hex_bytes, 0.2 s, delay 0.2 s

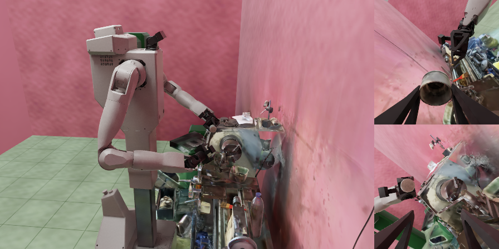R 141 735 1568, 61 -5 79, 55 75 -37, 71. L 171 665 1751, 3 6 -100, -66 75 3, 45. Base. Head 5 60. Camera 1024, 0 34 94, 100 0 0

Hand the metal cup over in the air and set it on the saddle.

79670F99EA0F89B83533A7FE81080F7EF7FE80DFFF800800800800800
